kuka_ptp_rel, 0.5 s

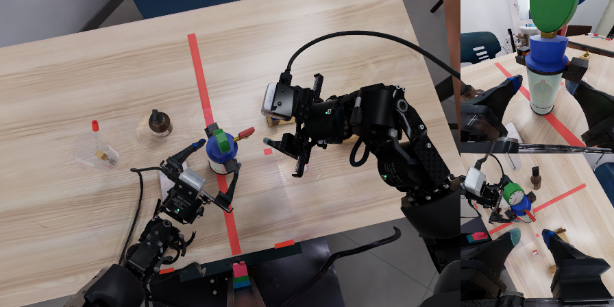R joints 19 38 -19 101 54 39 -71, 297 -92 202, 25 55 -80, 89 -45 -2, 38. L joints -16 -21 66 49 -29 -4 -46, 296 -1 94, 69 -72 -6, -72 -69 0, 79. Camera 148 15 779, 21 -5 -98, -21 -98 1

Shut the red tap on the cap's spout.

R: PTP_REL {A1 3.17, A2 -1.42, A3 -6.31, A4 -3.71, A5 -3.82, A6 2.26, A7 6.13}
R: GRIP(39.8)
L: PTP_REL {A1 0.07, A2 0.23, A3 -0.06, A4 -0.54, A5 0.00, A6 -0.22, A7 -0.52}
L: GRIP(24.7)
